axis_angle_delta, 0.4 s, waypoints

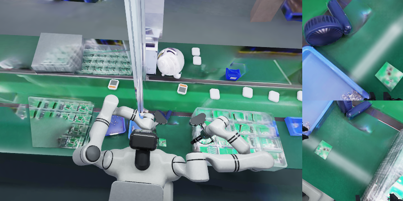R 226 -311 179, 13 9 -99, 57 -82 0, 60. L 264 -48 75, 12 -14 -98, -75 -67 1, 21. Camera -197 -40 1251, 54 3 -84, 8 -100 2

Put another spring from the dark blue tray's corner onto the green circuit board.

right position: 0.0 0.0 0.0
left position: 1.8 8.2 5.8; rotation: -0.06 -0.12 0.99 12.9; gripper: 2.1
